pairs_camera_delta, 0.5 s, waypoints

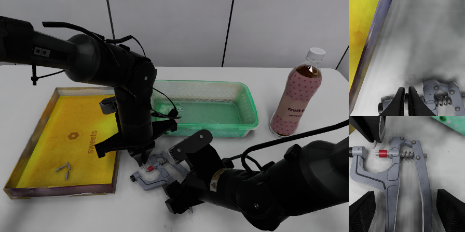R 16 128 478, -46 14 88, 77 -42 47, 67. L -72 91 511, -1 73 68, 89 -30 34, 3. Camera 445, 1 -73 -68

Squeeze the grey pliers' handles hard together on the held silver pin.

R: position x=+6 y=-7 z=-14 rotation rx=-0.3 ry=+1.8 rz=+0.6 grip=+1 | L: position x=+23 y=-78 z=-15 rotation rx=+7.1 ry=+3.0 rz=-4.1 grip=-3
